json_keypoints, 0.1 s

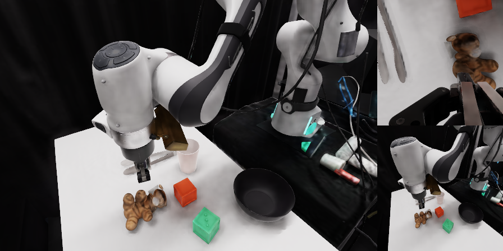R 620 -8 148, -2 -19 -98, 22 96 -19, 0. Camera 690 363 556, -41 -71 -57, -86 51 -3
{"arm": {"points": [623.4, 14.4, 266.1, 618.1, -17.7, 150.1, 622.7, 1.8, 146.3]}}

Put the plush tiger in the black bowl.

{"arm": {"points": [629.7, 15.3, 263.5, 624.7, -15.8, 147.2, 629.2, 3.6, 143.6]}}
